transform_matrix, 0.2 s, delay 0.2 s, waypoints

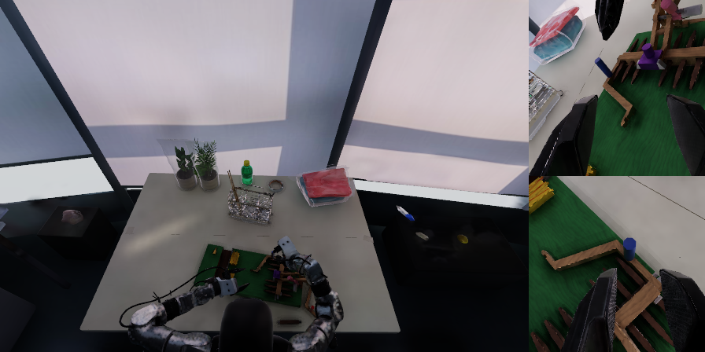R 360 -103 117, 56 42 -72, 60 -80 -1, 30. L 265 33 126, 47 -84 -26, -82 -31 -48, 51. Camera -104 -17 1073, 69 -1 -73, 2 -100 3
right matrix: 0.580 0.595 0.556 0.360 0.420 -0.804 0.422 -0.103 0.698 -0.011 -0.716 0.117; gripper: 0.030
left matrix: -0.325 -0.819 0.473 0.265 -0.441 -0.311 -0.842 0.033 0.837 -0.482 -0.260 0.126; gripper: 0.051

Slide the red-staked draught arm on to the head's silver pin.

right matrix: 0.573 0.682 0.455 0.327 0.495 -0.730 0.472 -0.115 0.654 -0.045 -0.755 0.128; gripper: 0.031
left matrix: -0.326 -0.820 0.471 0.265 -0.438 -0.311 -0.844 0.033 0.838 -0.481 -0.257 0.125
